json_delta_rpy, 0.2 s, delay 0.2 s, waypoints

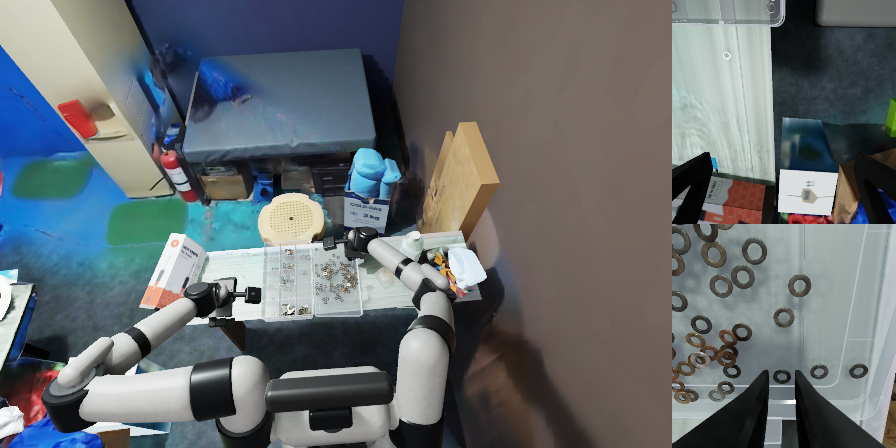R 525 -94 17, 0 16 -99, 100 -1 0, 17. L 312 284 159, 2 0 -100, -100 0 -2, 89. Camera -87 -8 1194, 54 -3 -84, -8 -100 -1

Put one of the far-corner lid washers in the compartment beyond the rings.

{"right": {"position": {"x": -0.9, "y": 0.8, "z": -0.9}, "rotation": {"roll": -0.1, "pitch": 0.0, "yaw": 0.4}, "grip": 0.01}, "left": {"position": {"x": 0.1, "y": -0.1, "z": 0.1}, "rotation": {"roll": -0.2, "pitch": -0.3, "yaw": 0.0}}}
